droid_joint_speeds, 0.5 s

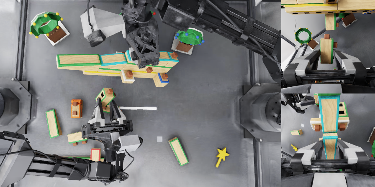R joints -25 28 -31 19 98 -39, 136 -3 203, -35 5 -94, 90 30 -32, 31. L joints -25 39 7 59 107 -106, 22 93 104, 98 17 -14, 5 -81 -59, 32. Camera -7 -11 712, 9 -1 -100, 2 -100 1

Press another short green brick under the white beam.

[0.00, 0.00, 0.00, 0.00, 0.00, 0.00, 1.00, 0.07, 0.05, -0.23, 0.11, 0.05, 0.18, 1.00]
